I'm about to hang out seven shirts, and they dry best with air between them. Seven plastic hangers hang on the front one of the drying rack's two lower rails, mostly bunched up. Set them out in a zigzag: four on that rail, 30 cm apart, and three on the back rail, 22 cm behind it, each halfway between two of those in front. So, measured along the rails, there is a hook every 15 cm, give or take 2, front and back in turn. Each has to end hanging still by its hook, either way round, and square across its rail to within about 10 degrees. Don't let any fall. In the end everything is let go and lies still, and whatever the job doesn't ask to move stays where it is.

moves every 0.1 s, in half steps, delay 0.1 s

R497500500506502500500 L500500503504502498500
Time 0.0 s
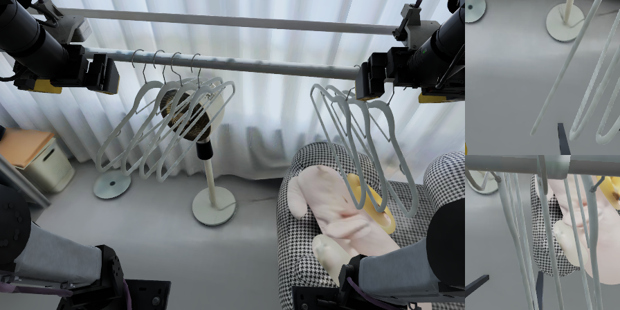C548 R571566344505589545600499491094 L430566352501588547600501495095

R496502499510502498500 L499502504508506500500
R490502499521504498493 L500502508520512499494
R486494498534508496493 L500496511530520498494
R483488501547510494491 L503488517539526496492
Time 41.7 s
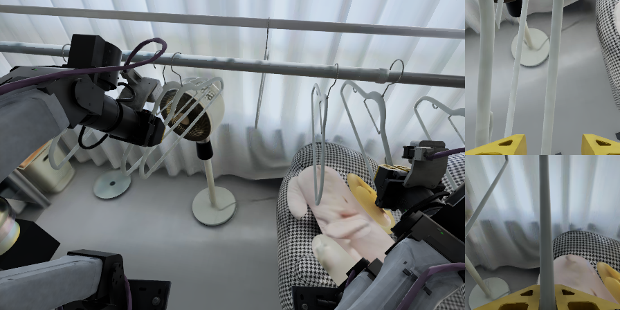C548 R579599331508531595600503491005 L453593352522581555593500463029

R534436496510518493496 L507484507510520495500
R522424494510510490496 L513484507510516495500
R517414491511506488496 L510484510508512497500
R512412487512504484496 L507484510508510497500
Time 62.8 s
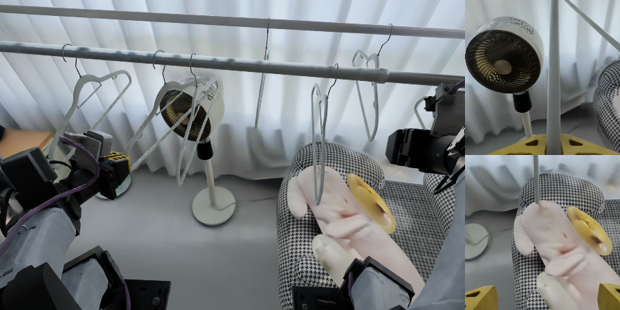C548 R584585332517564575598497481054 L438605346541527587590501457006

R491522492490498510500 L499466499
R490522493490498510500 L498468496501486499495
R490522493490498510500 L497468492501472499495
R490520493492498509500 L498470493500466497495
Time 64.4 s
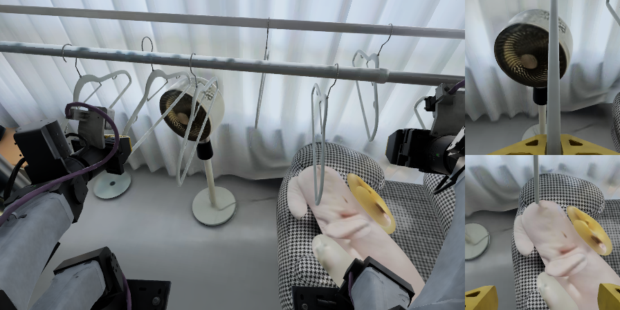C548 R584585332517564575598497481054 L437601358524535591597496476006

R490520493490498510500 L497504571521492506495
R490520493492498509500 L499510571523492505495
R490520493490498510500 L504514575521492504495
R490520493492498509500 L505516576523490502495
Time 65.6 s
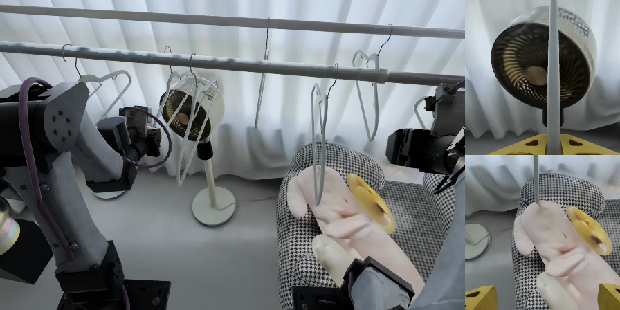C548 R584585332517564575598497481054 L442623393518526595598500482006

R491520492490498510500 L510472586527496498495
R491520492490498510500 L511476585525498496495
R490518493492498509500 L511480573521498495495
R490514493493498507500 L515470572521498495495
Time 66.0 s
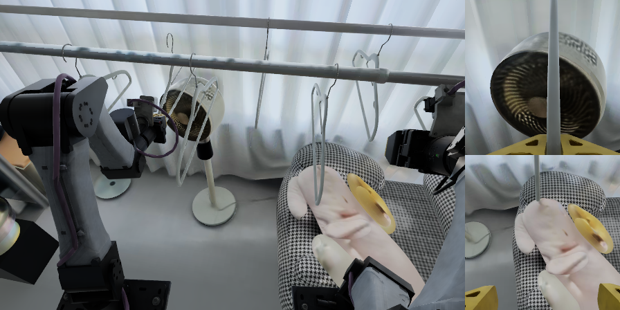C548 R584586332516565574598497481054 L443622405518518597598501482006

R491512495495498506500 L516458570521498495495
R491512495495498506500 L516460559517498497495
R491514495495498506500 L513448551518498495495
R491514495493498507500 L511444544515498495495
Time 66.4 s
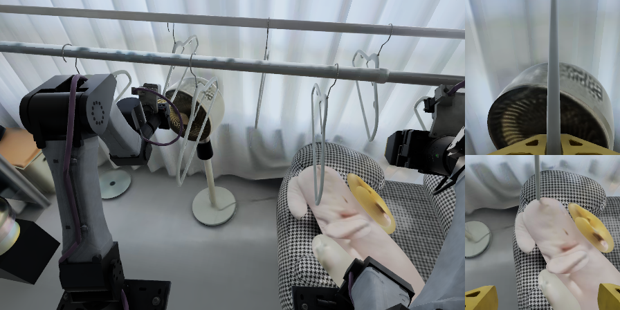C548 R584586332516565574598498481054 L444616416518508598598502482006

R494514495493498507500 L511434538515498495495
R494514495493498507500 L511426529515500495495
R491512495495498506500 L509420508514500494495
R491512495495498506500 L505406494515500495495
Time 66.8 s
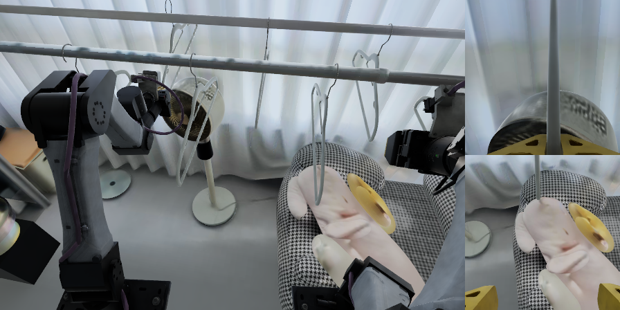C548 R584586332516566574598498481054 L445608422517501598598501483006

R491512495495498506500 L505398489518500495495
R491514495495498506500 L504402487518500495495
R491514495495498506500 L505438489513500495495
R493514496495498506500 L504468493506500497495
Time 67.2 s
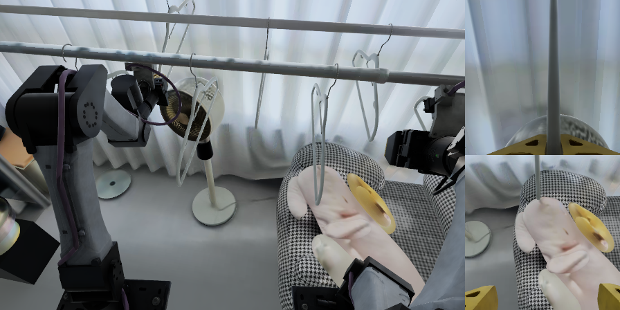C548 R584586332516566574598498481054 L445597421517494598598502483006

R494516495493498507500 L505484494
R494514495493498507500 L505484494
R493514496495498506500 L505482494
R491512495495498506500 L505482494
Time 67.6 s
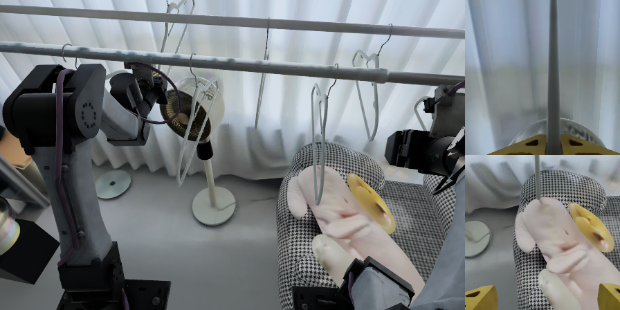C548 R584586332516566574598498481054 L445596421517494598598501483006

R491512495495498506500 L505482494
R493514496495498506500 L505480494
R491514495495498506500 L505480494
R493514496495498506500 L505480494
R494514495493498507500 L505480494
R494514495493498507500 L505480494
R491512495495498506500 L505480494
R491512495495498506500 L504484496
R491512495495498506500 L501492496
R493514496495498506500
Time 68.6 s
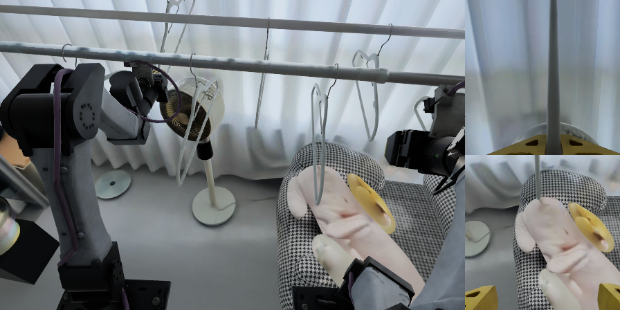C548 R584586332516566574598498481054 L446594420518493598598501482006

R493514496495498506500
R493514496495498506500
R494514495495498506500
R494514495495498506500
R491512495495498506500
R491512495495498506500
R493512496495498506500
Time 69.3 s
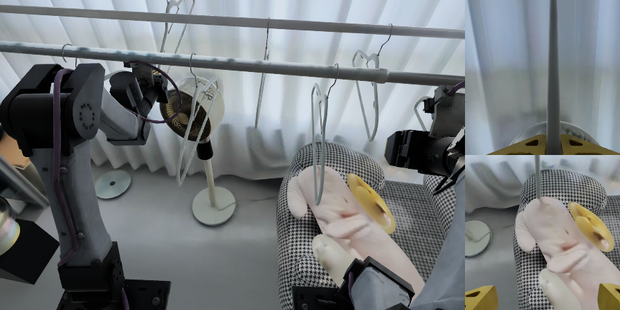C548 R584586332516566574598498481054 L445594420517493598598501483006

R493510496495498506500
R493510496496498504500
R493508496496498504500
R493508496496498504500
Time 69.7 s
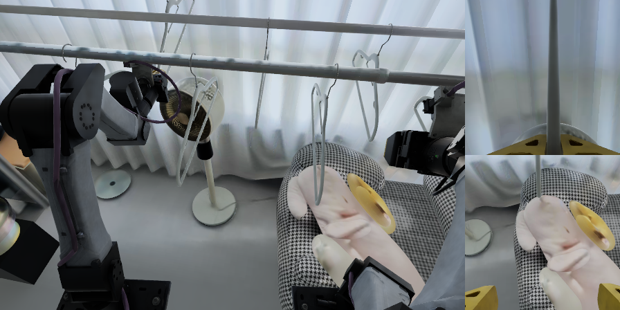C548 R584586332516566573598498481054 L445594420517492598598501483006

R494510497496498504500
R496508496496498504500
R496508496496498504500 L498504493
R493508496 L498508487497500500495
R493508496496498504500 L495512473494500500495
R493508496496498504500 L493508466493500502495
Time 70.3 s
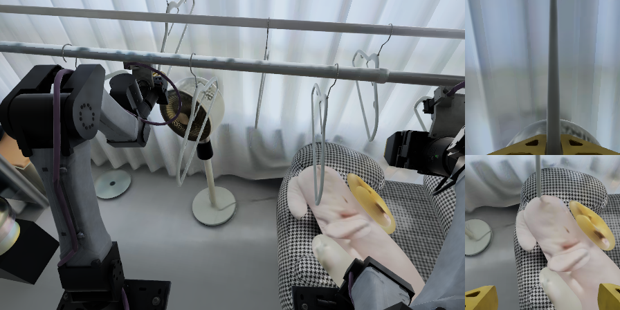C548 R584586332516566573598498481054 L446596419517494598598501483006

R493508496496498504500 L493504461493500502495
R493508496496498504500 L492506459493500502495
R493508496496498504500 L490516464493500502495
R494508497496498504500 L488526469492500503495
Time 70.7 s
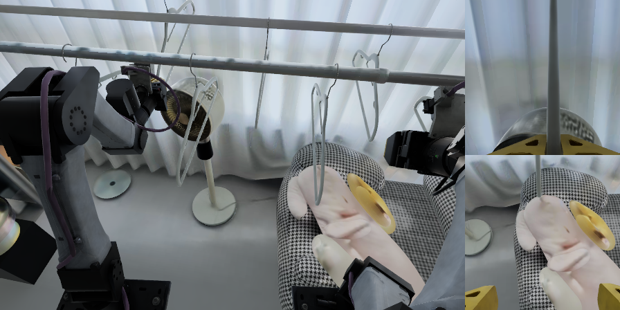C548 R584587332516566573598498481054 L446597412517497598598500483006

R494508497496498504500 L487536482492500503495
R496506496 L490540490492500503495
R496504496 L493540493492502503495
R494504497 L494548489487502505495
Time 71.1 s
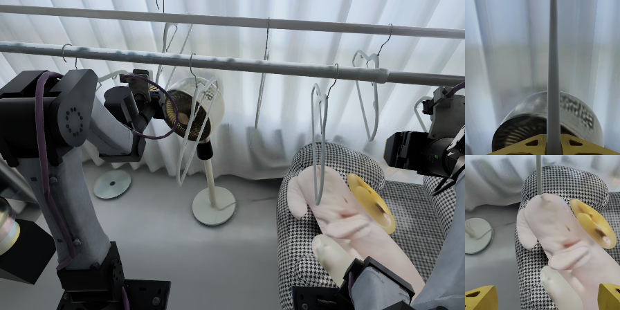C548 R584587332515567573598499481054 L444601408516502599599499484006

R496504499 L492556482483502506495
R496504499 L491564472478502506495
R496504499 L489568462475502506495
R496504499 L488556464478502506495
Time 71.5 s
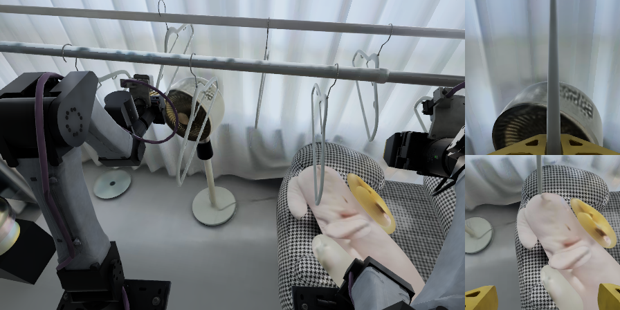C548 R584587331515567573598499481054 L444608404516509598599499484006

R496504499 L492518473485502508495
R496504499 L494506478485504508495
R496504499 L495496482483504506495
R496504499 L495492485485504505495
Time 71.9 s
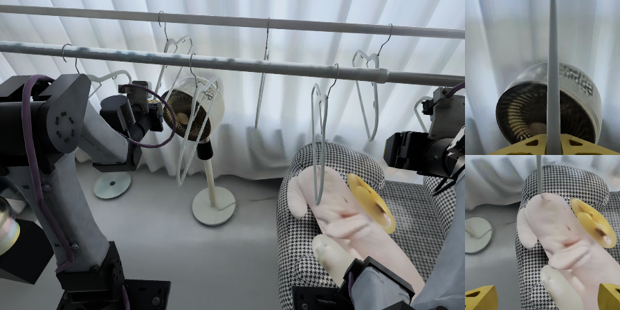C548 R584587331515567573598499481054 L443607401516513598599499484006

R496502499 L495498487485504505495
R496502499 L497506489485504505495
L497514494485502505495
L497516497489502503495
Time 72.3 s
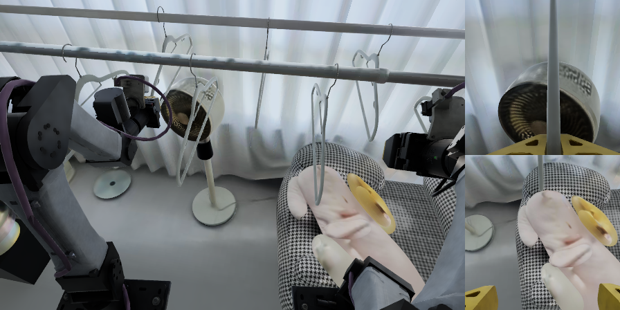C548 R583588331514568572598499481054 L442603399516517597599499484006

L497514500492502503495
L497512500494502503495
L499508501496502504495
L497508503496502504495
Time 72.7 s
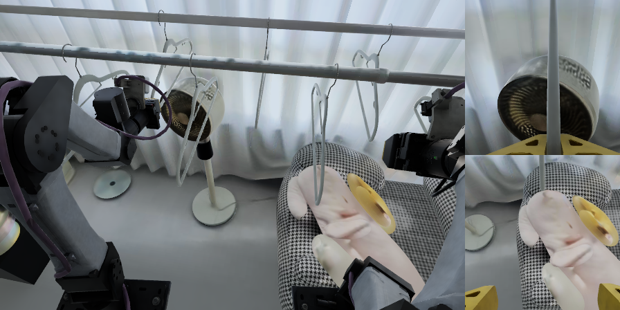C548 R583588331514568572598500482054 L442604399516519597599499484006

L497508503496502504495
L497506503
L497506503
L497506503
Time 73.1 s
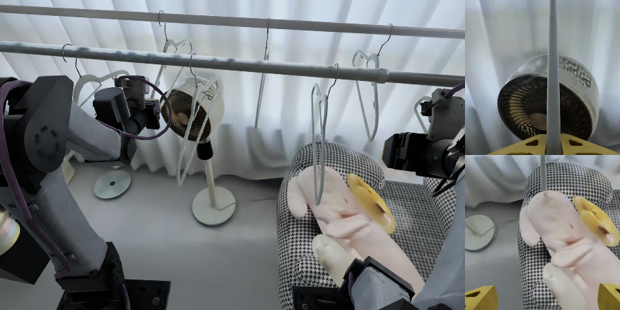C548 R583588331513568572598500482054 L442605399516519597599499484005

L497504503
L497504503
L497504503
L497504503
L497504503
L497502503
hold
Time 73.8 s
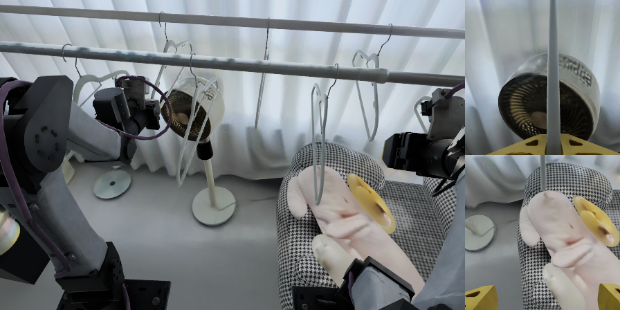C548 R583588331513568572598500482054 L442605399516520597599500484005

hold
hold
hold
hold
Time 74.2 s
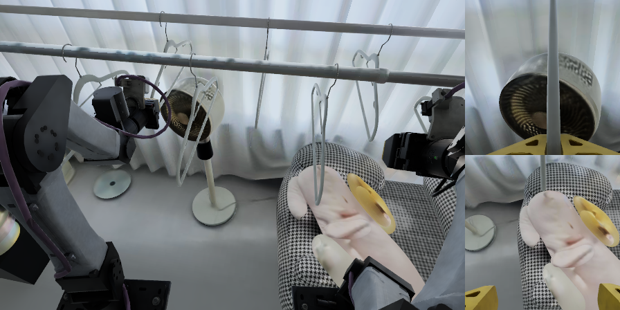C548 R583588331513568572598500482054 L442605399516520597599501483005

L501504499
hold
L501504499
hold
L501502499499500499514
L501498499499500499508
L501494499499500499522
L500486500501500499514
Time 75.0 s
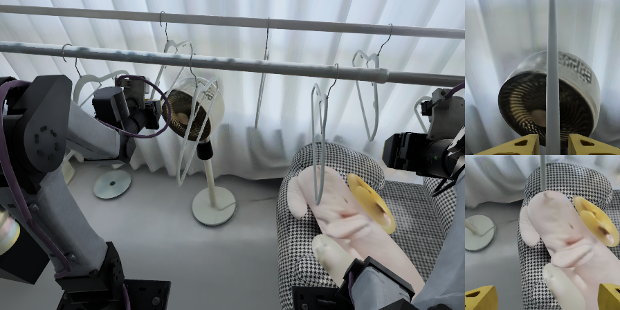C548 R583588331513568572598500482054 L442605399517521596599501483020

L497482486500500500509
L495484470497500500500
L488488445494500500500
L486504424487500502500
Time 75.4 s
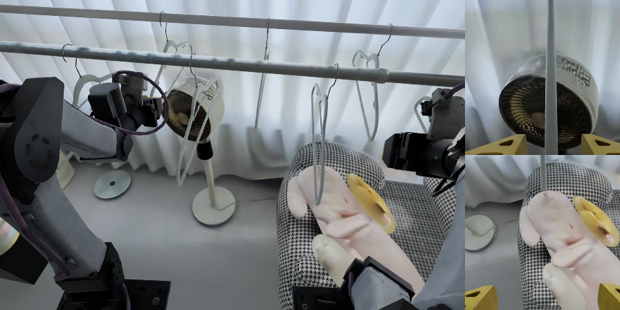C548 R583588331513568572598500482054 L442601397517520596598501482028

L484520411479500502500
L486522407473500502500
L487520406466500504500
L488522404458500504500
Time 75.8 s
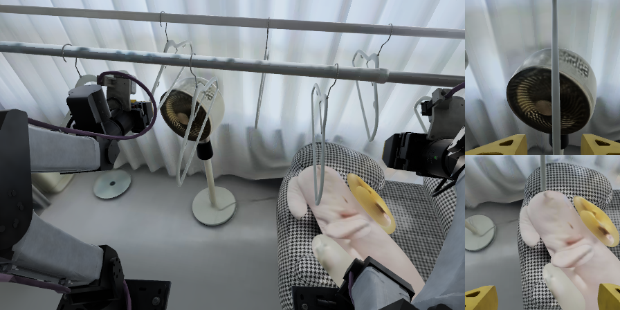C548 R583588331513568572598500482054 L439596384516524596599502483028

L492532418456502503500
L493532420449502504508
L492524427446502505508
L495514438455502504500
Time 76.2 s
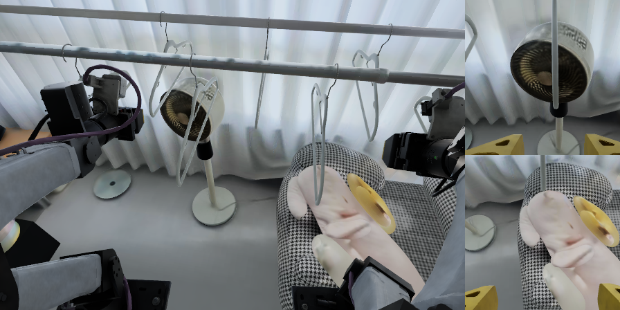C548 R583588331513568572598500482054 L437593371515541590599502483036

L494500434452500504513
L493500428445500503513
L494496431448500503513
L492498435455500504507
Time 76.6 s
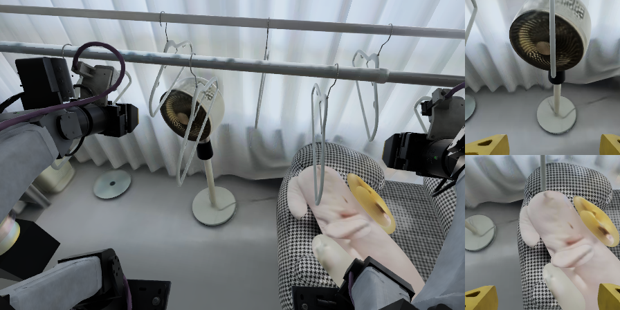C548 R583588331513568572598500482054 L435585363514556582598502482051

L496522449462500503500
L496534466472498501500
L497532480480498501500
L494524492487496502500
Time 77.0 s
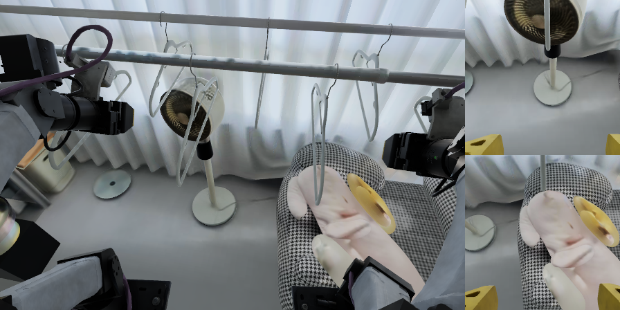C548 R583588331513568572598500482054 L436586358514565575598500481054

L494516497493496502500
L493512502494496503500
L493510502
L493510502
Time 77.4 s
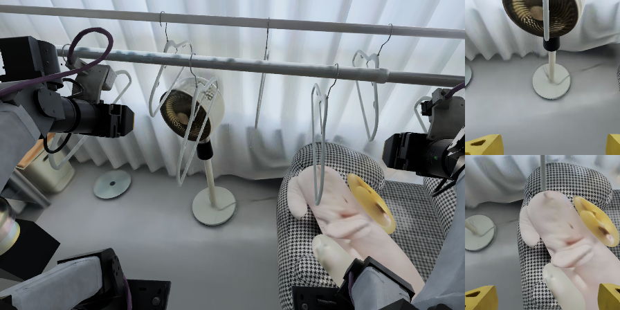C548 R583588331513568572598500482054 L436587357514567573598500481054

L494510503
L494508503
L494508503
L494508503
L494508503
L494508503
L496508504
L497506503
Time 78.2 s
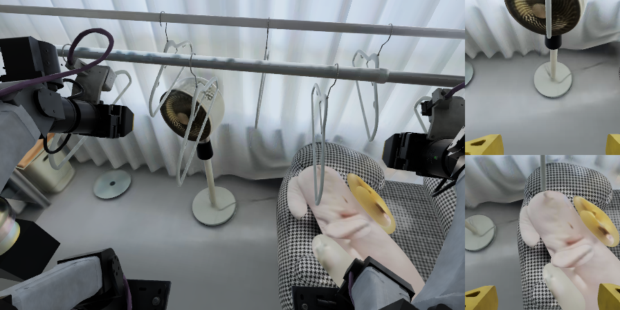C548 R583588331513568572598500482054 L435587357513568572598500482054

L500504503
hold
hold
hold
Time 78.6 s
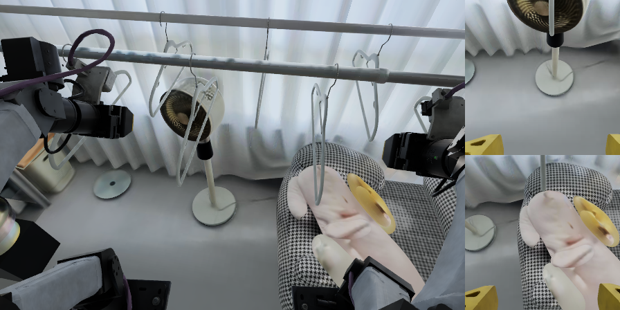C548 R583588331513568572598500482054 L435588357512568572599501483054

hold
hold
hold
hold
